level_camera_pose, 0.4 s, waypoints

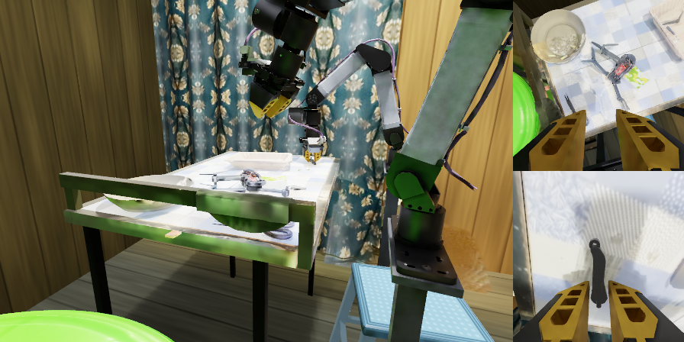R 226 215 1080, 0 100 -2, -100 0 2, 20. L 18 13 595, -38 88 30, 62 0 78, 34. Camera 227, 0 24 97, 100 0 0
R557554520500600498400500502020 L504503399462588530562500578034

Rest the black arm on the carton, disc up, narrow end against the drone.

R552539517472596496406474520000 L496509424468564570578476558034
